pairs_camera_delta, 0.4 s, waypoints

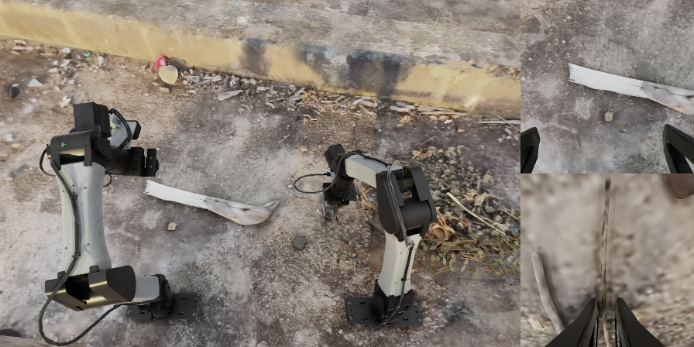R 258 107 1043, 3 58 82, 100 0 -3, 16. L -317 -21 776, 5 9 100, 100 1 -5, 98. Camera 941, -3 -56 -83

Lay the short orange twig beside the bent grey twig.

R: position x=-22 y=-31 z=-29 rotation rx=-0.4 ry=-9.9 rz=-14.3 grip=+1 | L: position x=+0 y=+0 z=+0
